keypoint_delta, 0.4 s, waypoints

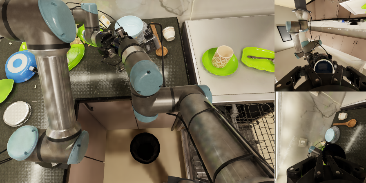R -90 483 468, -29 43 86, 31 89 -34, 10. L -96 530 474, 66 -43 -62, 69 0 72, 73. Camera 794, -6 89 45, 100 7 0

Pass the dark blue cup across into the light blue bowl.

R501500500502507496496490503 L496503503510500510491500490
